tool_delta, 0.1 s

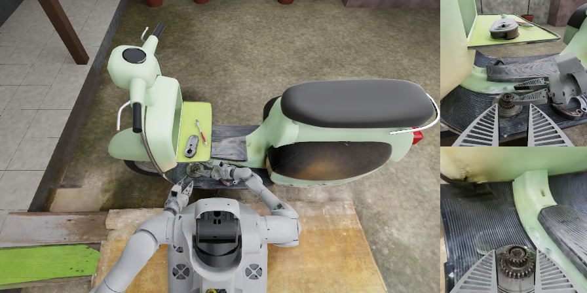R -125 1356 701, -84 40 36, 39 1 92, 58. L -176 1220 536, 21 50 84, 97 -1 -24, 44. Camera 1423, 0 84 54, 100 -1 0

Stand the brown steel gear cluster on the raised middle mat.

R494501522500500500501 L500500500500500500501
